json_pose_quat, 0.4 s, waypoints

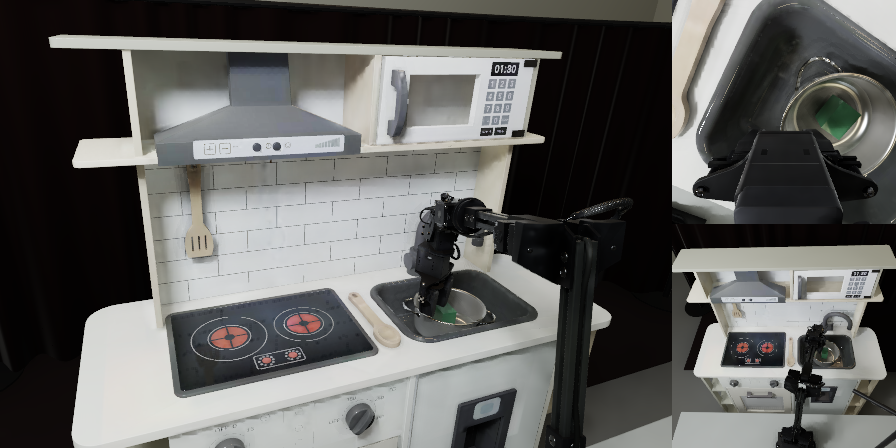R 338 -95 20, 2 0 -100, 46 -89 1, 32. Camera -199 339 419, 84 -40 -37, -41 -91 4
{"arm": {"position": [0.338, -0.095, 0.020], "rotation": [0.003, 0.971, 0.238, 0.011], "gripper": 0.032}}

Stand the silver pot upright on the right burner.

{"arm": {"position": [0.339, -0.096, -0.017], "rotation": [0.005, 0.972, 0.237, 0.011]}}
